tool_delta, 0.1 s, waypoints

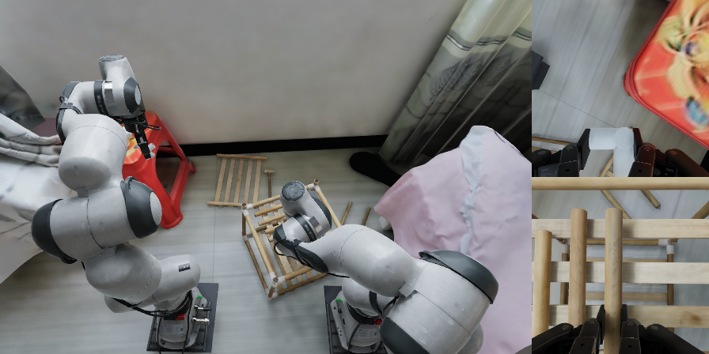R 154 1041 428, 19 98 7, 36 0 -93, 18. L -431 824 638, -3 98 -18, -46 15 87, 47. Camera 1345, 1 84 54, 100 -2 0

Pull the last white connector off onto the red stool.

R497501512501500500485 L531532486494516497460
